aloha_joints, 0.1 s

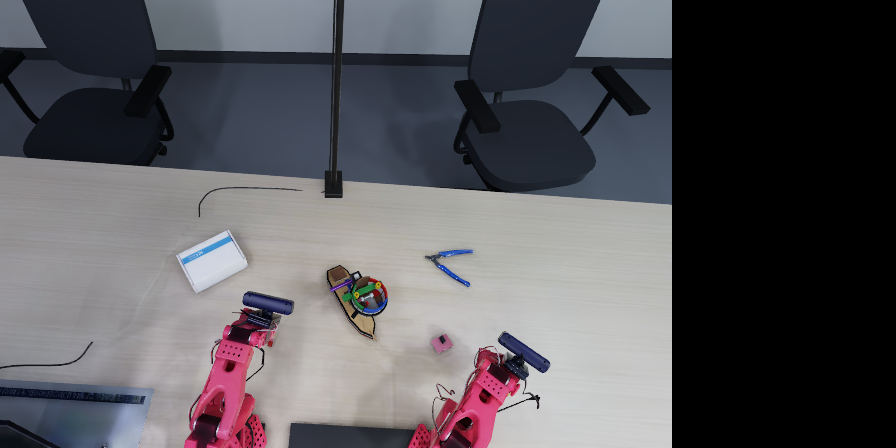R joints 37 -49 60 45 115, 145 -297 68, 43 -34 -84, -31 -92 21, 15. L joints 10 -42 44 54 86, 195 162 100, 54 -7 -84, -26 -96 -8, 15. Camera -105 24 878, 57 0 -82, 4 -100 3
[0.174, -0.731, 0.772, 0.950, 1.494, 0.13, 0.653, -0.852, 1.050, 0.793, 1.999, 0.13]

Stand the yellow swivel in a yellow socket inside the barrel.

[0.138, -0.906, 0.860, 1.109, 1.495, 0.12, 0.855, -0.831, 1.096, 0.707, 1.914, 0.13]
